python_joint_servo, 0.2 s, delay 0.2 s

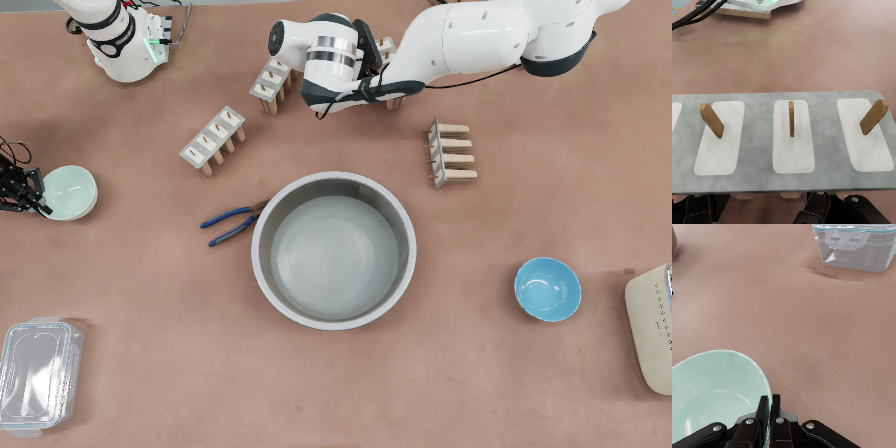R joints 10 28 -47 -142 89 113 -139, 437 -663 49, 50 55 -67, 58 -79 -21, 7. L joints -18 69 -66 -107 47 82 145, 108 138 35, -19 68 -71, 96 27 -1, 61. Camera 830 29 1042, -32 -2 -95, 2 100 -3
right.servo_j([0.173, 0.480, -0.812, -2.479, 1.554, 1.978, -2.431])
right.gripper.move(0.007)
left.servo_j([-0.311, 1.197, -1.150, -1.865, 0.814, 1.436, 2.522])
left.gripper.move(0.061)

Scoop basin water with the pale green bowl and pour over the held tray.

right.servo_j([0.413, 0.134, -0.921, -2.548, 1.298, 2.291, -2.077])
right.gripper.move(0.000)
left.servo_j([-0.215, 1.092, -1.304, -1.850, 0.662, 1.281, 2.459])
left.gripper.move(0.021)
